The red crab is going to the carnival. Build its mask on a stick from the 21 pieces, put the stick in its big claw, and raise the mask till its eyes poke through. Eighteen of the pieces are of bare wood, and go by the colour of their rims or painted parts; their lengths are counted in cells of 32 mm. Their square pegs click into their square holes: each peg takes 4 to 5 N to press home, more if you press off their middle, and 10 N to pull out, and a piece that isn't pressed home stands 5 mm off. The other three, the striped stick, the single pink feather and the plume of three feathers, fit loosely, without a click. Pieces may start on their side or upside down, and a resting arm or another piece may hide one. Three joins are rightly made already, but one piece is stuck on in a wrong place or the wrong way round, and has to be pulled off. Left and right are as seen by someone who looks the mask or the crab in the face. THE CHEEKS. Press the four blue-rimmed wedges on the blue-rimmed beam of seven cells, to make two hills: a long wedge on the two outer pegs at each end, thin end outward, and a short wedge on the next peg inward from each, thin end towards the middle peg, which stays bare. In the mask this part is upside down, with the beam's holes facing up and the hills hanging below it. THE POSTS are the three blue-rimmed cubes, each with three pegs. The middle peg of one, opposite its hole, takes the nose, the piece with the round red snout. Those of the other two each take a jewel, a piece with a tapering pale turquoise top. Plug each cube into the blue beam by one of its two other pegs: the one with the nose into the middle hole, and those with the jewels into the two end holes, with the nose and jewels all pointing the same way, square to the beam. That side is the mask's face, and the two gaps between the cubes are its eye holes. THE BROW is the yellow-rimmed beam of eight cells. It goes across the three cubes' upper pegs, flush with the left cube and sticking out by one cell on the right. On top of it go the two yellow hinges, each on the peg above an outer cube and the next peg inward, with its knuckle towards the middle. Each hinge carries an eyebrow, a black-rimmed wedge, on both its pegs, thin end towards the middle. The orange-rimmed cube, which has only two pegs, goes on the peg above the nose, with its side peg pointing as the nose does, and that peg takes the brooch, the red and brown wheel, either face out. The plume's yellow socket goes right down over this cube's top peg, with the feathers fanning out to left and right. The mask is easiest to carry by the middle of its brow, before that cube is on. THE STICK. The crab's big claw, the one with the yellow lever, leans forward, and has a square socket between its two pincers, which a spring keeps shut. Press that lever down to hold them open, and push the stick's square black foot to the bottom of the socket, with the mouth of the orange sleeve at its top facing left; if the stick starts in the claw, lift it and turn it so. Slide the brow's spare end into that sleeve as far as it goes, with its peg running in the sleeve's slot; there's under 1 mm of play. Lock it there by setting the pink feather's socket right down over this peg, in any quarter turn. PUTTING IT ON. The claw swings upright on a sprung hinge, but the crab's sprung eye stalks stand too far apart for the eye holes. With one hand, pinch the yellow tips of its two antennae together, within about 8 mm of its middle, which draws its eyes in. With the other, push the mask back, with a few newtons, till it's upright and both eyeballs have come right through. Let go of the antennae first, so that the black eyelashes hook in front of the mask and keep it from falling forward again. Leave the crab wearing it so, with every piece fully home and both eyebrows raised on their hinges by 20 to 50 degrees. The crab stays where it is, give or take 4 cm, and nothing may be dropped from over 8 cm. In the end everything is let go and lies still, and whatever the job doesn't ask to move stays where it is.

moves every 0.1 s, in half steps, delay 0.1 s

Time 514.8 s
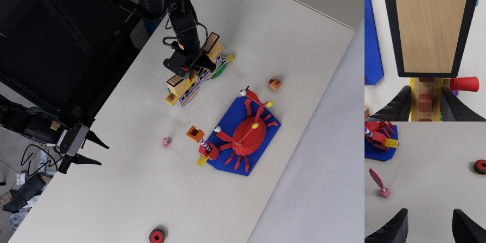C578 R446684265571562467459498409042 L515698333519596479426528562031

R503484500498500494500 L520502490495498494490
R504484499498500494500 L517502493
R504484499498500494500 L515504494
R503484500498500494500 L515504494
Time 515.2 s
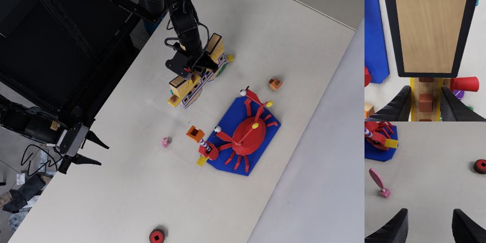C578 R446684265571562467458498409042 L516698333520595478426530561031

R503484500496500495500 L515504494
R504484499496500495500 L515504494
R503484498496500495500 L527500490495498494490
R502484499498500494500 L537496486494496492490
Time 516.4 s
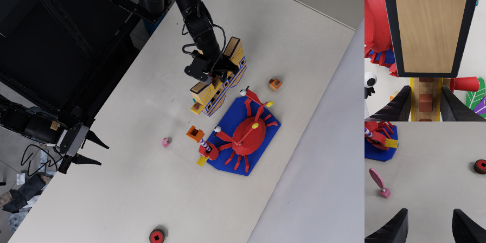C578 R446684265571562467459498409042 L533695327535589471429546554031

R504484499498500494500 L523486481493498493490
R502484499498500494500 L517486476495498494490
R502484499496500495500 L513486473495500494490
R503484500496500495500 L512488479494500495490
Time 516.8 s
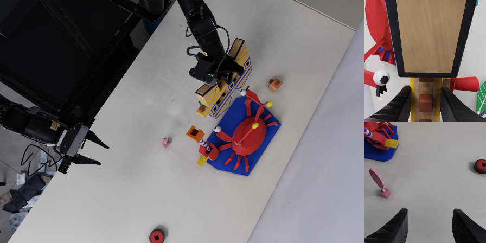C578 R446684265571562467459498409042 L537694325538587469429549551031

R504484499498500494500 L503490480
R504484499498500494500 L499492478
R503484500498498494500 L499490474
R503484500498498494500 L498490477
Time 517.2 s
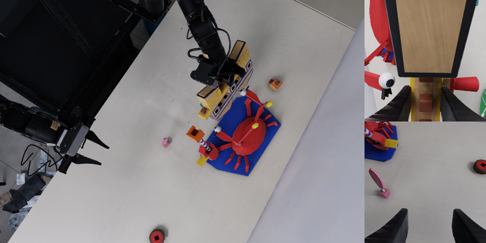C578 R446684265571562466459498409042 L538694323538587469429549551031

R503484500498500494500 L499490481
R504484499498500494500 L499490486
R503484498498500494500 L500490490
R502484499498500494500 L500490493
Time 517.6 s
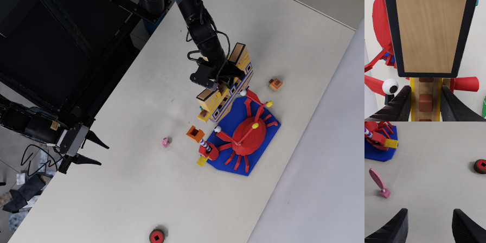C578 R446684265571562467459498409042 L537694321539587468430550551031

R503484500496498495500 L500492493
R503484500498500494500 L500492493
R503484500498500494500 L500492493
R503484500498500494500 L500492493
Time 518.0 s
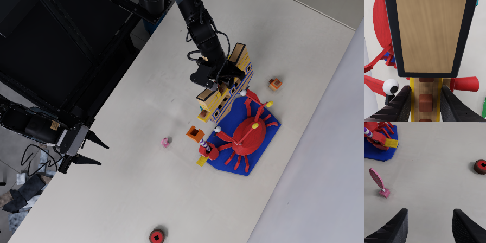C578 R446684265571562467459498409042 L537694321539587468430550551031

R504484499498500494500 L500492493
R504484499498500494500 L501492494
R503484500498500494500 L502494496
R503484500498500494500 L500496497
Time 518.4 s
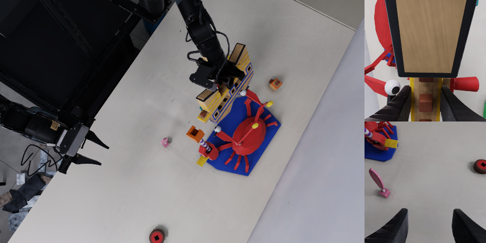C578 R446684265571562467458498409042 L537693320539586468430551551031

R503484498496500495500 L500496497
R503484498496498495500 L500496497
R503484500498498494500 L500496497
R503484500498498494500
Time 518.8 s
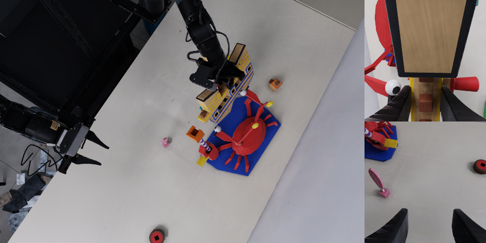C578 R446684265571562466459498409042 L537693320539586468430551551031

R503484500498500494500
R504484499498500494500
R504484499498500494500
R503484500498500494500
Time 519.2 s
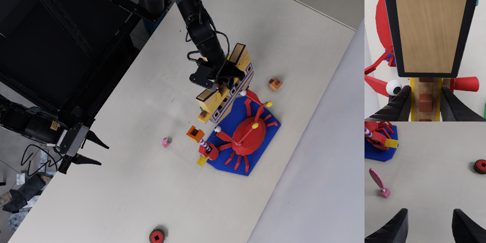C578 R446684265571562467459498409042 L537693320539586468430551551031

R503484500498500494500
R503484498498500494500 L499498496
R503484498496500495500 L499498491
R503484500496498495500 L497498485
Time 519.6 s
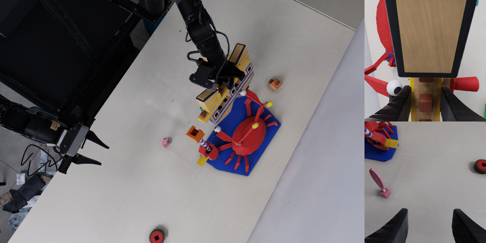C578 R446684265571562467459498409042 L537692319540586467430551550031

R503484500498500494500 L494502485
R503484500498500494500 L496504491
R503484500498500494500 L495506494
R503484500498500494500 L494506495
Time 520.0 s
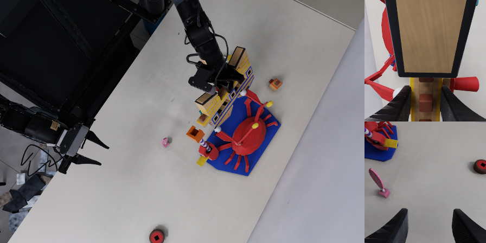C578 R446684265571562466459498409042 L537692316540585466431552550031

R504484499498500494500 L494506495
R504484499498500494500 L495506494
R503484500498500494500 L498506497
R503484500496498495500 L497504500
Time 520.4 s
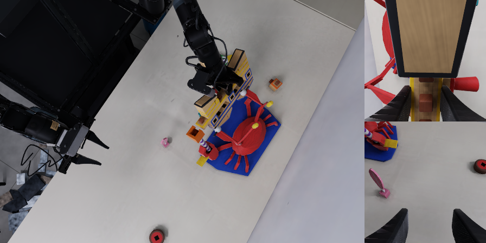C578 R446684265571562466458498409042 L536692314540585466431552550031

R503484500496498495500 L500504503
R503484498496500495500 L499504506
R504484499498500494500 L499506506
R503484500498500494500 L499506506
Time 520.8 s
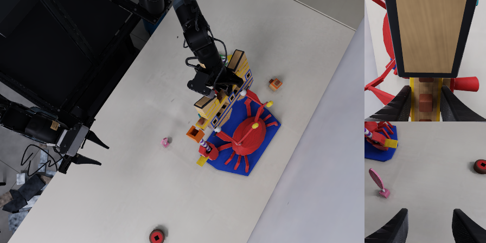C578 R446684265571562466458498409042 L536692314540585466431552550031

R503484500498498494500 L499506506
R503484500498498494500 L499506506
R503484500496498495500 L499506506
R504484499498500494500 L499506506
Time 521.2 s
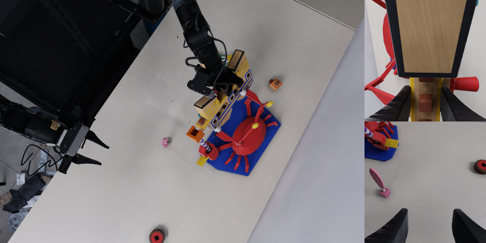C578 R446684265571562467459498409042 L536692314540585466431552550031

R504484499498500494500 L499506506
R503484498498500494500 L500504503
R503484498498500494500
R503484500498500494500
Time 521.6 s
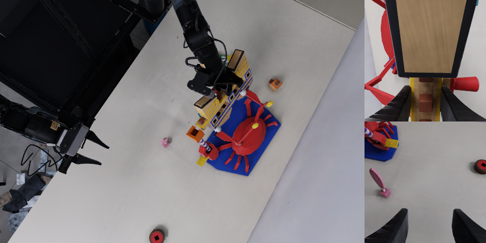C578 R446684265571562467459498409042 L536692315540586467431551550031

R503484500498500494500
R503484500498500494500
R504484499498500494500
R504484499498500494500
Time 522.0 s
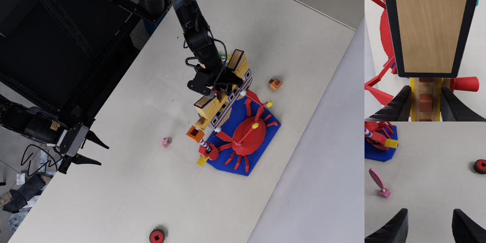C578 R446684265571562467459498409042 L536692315539586467430551550031

R503484500498500494500 L499500498
R503484500496500495500 L499500496
R504484499496500495500 L498498494
R503484498498500494500 L497498492
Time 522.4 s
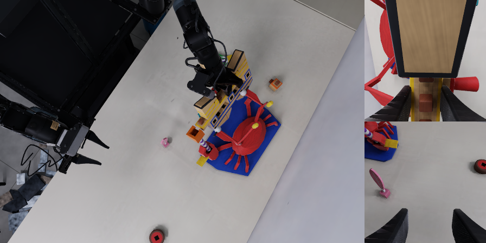C578 R446684265571562466458498409042 L536693314539586467430551550031

R502484499498500494500 L496498495
R503484500498498494500
R503484500498498494500
R503484500498498494500
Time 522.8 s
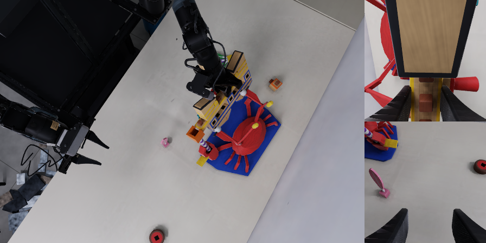C578 R446684265571562467459498409042 L535692314539586467430551550031

R503484500498500494500
R503484498498500494500
R503484498498500494500
R503484500498500494500 L499500498
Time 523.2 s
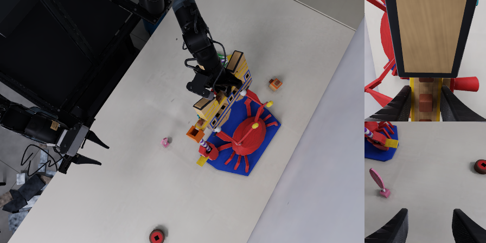C578 R446684265571562467459498409042 L535692314539586467430551550031

R503484500498500494500 L496500495
R503484500498500494500 L495500494
R503484500498500494500 L494500492
R504484499498500494500 L494500492
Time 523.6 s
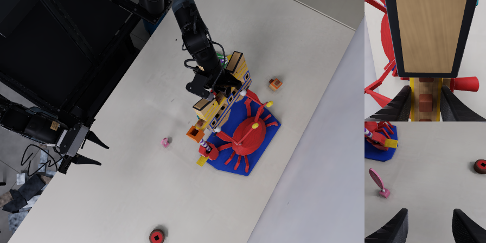C578 R446684265571562467459498409042 L535692313540586467430551550031

R504484499498500494500 L494500492
R503484500496500495500 L493500490
R503484500496500495500 L491500491
R503484498498500494500 L491500491
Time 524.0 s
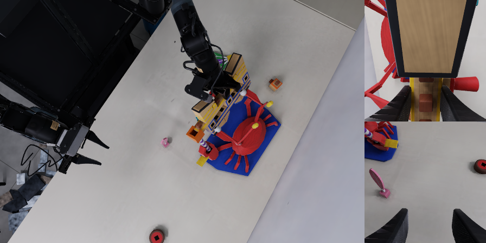C578 R446684265571562466458498409042 L534692311540586467430551550031

R503484498498500494500 L495500494
R503484500496498495500 L496500495
R503484500498498494500
R503484500498500494500
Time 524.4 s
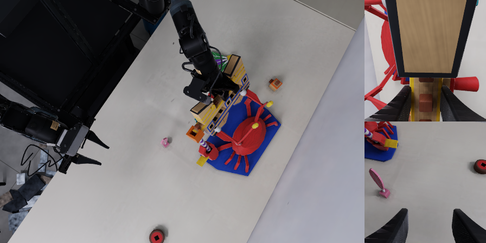C578 R446684265571562466459498409042 L533693310540586467430551550031

R504484499498500494500
R503484500498500494500
R503484500498500494500
R503484500498498494500
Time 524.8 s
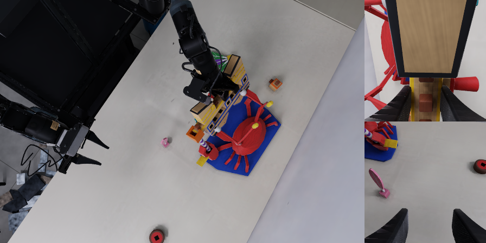C578 R446684265571562466458498409042 L533693310540586467430551550031

R503484498498500494500
R503484500496498495500
R503484500498500494500
R503484500498500494500
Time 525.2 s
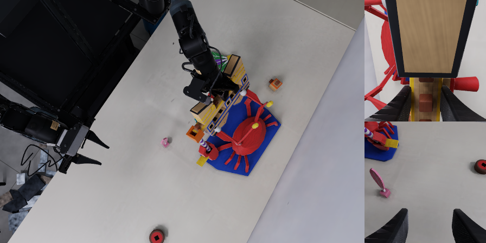C578 R446684265571562467459498409042 L533693310540586467430551550031

R503484498498500494500
R503484498498500494500
R503484500498500494500
R503484500498500494500
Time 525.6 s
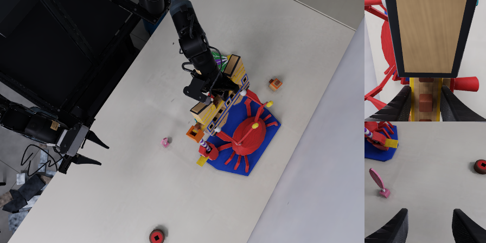C578 R446684265571562467459498409042 L533693310540586467430551550031

R503484500498500494500
R504484499496500495500
R503484500496498495500
R502484499498500494500
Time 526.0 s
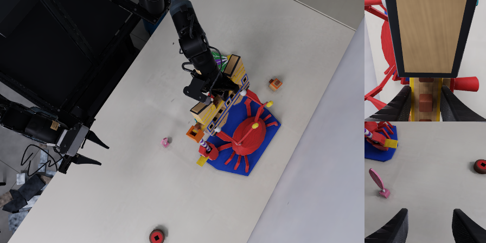C578 R446684265571562466458498409042 L533693310540586467430551550031

R503484500498498494500
R503484500498500494500
R503484500498500494500
R503484500498500494500
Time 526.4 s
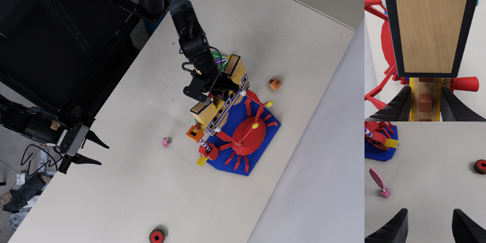C578 R446684265571562466458498409042 L533693310540586467430551550031

R503484498498500494500
R504484499498498494500
R503484500498498494500 L496502495
R503484500498500494500 L493504490
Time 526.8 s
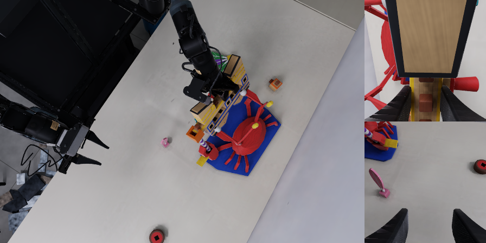C578 R446684265571562467459498409042 L533693310540586467431551550031

R504484499498500494500 L491504487
R504484499498500494500 L489502485
R503484500496500495500 L491502487
R503484500498500494500 L491502487
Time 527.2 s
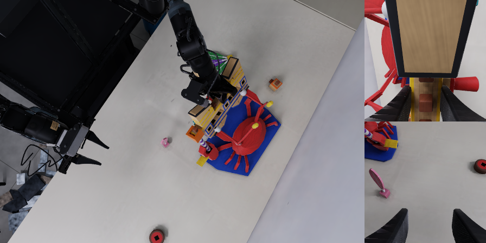C578 R446684265571562467459498409042 L531693308540586467431551551031

R503484498498500494500 L494502492
R503484498498498494500 L498502497
R503484500498498494500 L502502503
R503484500498500494500 L506502508
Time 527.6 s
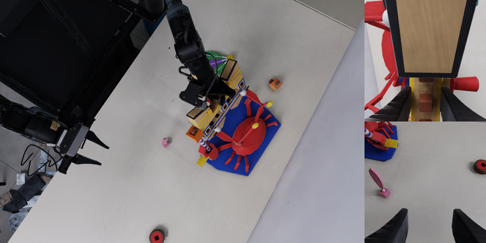C578 R446684265571562467459498409042 L530693307540586467431551550031

R503484500498500494500 L506502508
R503484498498500494500 L507502507
R504484499496500495500 L505502506
R503484500496500495500 L505502506
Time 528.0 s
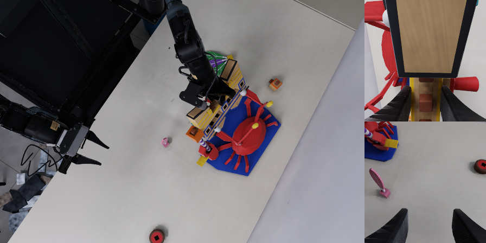C578 R446684265571562467459498409042 L530693307540586467431551550031

R503484500498500494500 L505502506
R503484498498500494500 L505502506
R503484500498498494500 L505502506
R503484500498498494500 L505502506
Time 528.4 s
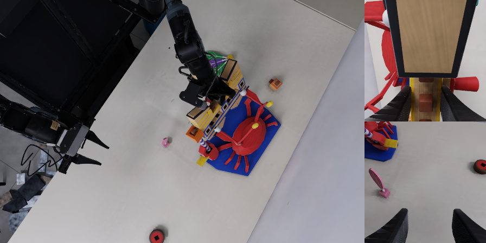C578 R446684265571562466459498409042 L530693307540586467431551550031

R503484500498500494500 L504502505
R504484499498500494500 L504502505
R504484499498500494500 L504502505
R503484500498500494500 L504502505
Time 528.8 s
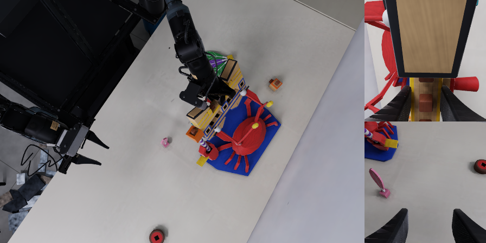C578 R446684265571562467459498409042 L530693307540586467431552550031

R503484500498500494500 L504502505
R504484499498500494500 L504502505
R503484498496500495500 L504502505
R502484499496500495500 L502502503
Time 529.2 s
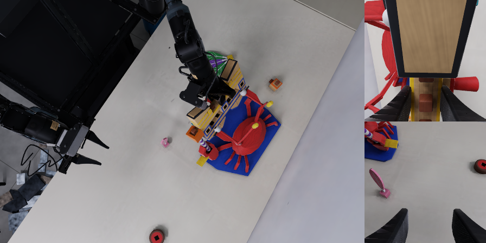C578 R446684265571562467458498409042 L530693307540586467431552550031

R503484500498500494500
R504484499498500494500
R503484500498498494500
R503484500498498494500
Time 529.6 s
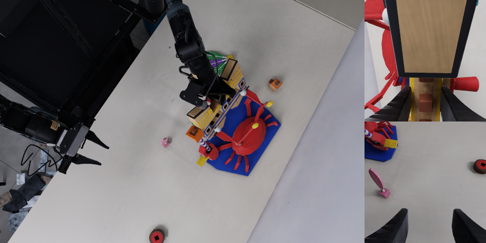C578 R446684265571562466458498409042 L531693307540586467431552550031

R503484500496498495500 L500502500
R504484499498500494500 L496502498
R504484499498500494500 L494502495
R503484498498500494500 L494500492
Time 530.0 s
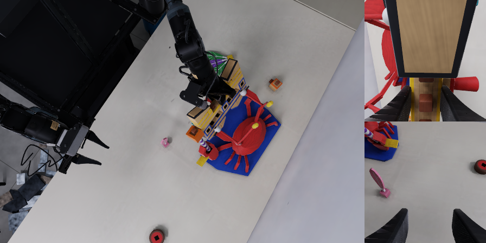C578 R446684265571562467459498409042 L531693307540586467431552550031

R503484498498500494500 L494500492
R503484500498500494500 L495502494
R503484500498500494500 L496502495
R503484500498500494500 L498502497
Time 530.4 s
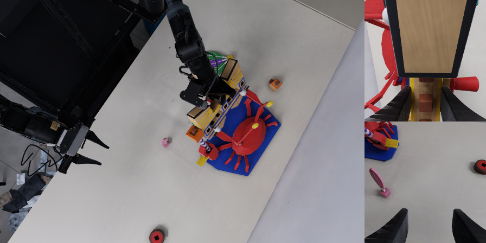C578 R446684265571562467459498409042 L531693307540586467431551550031

R504484499498500494500 L498502497
R504484499498500494500 L498502497
R503484500498500494500 L496500495
R503484500496500495500 L496502495
